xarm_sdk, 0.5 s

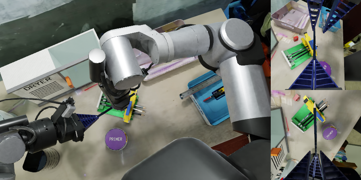R 334 -20 252, -3 16 -99, -100 -5 3, 25. L 328 51 209, -9 -84 -53, -95 -9 30, 4. Camera 172 -11 982, 21 -13 -97, -53 -85 0
right.set_servo_cartesian([334.0, -20.0, 251.6, 178.4, 9.0, -87.7])
right.set_gripper_position(206)
left.set_servo_cartesian([328.4, 51.3, 209.3, 150.3, -52.2, -60.4])
left.set_gripper_position(36)

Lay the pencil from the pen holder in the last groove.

right.set_servo_cartesian([333.9, -19.9, 251.6, 178.5, 9.0, -87.7])
right.set_gripper_position(212)
left.set_servo_cartesian([329.2, 45.6, 207.7, 149.6, -52.6, -60.3])
left.set_gripper_position(0)
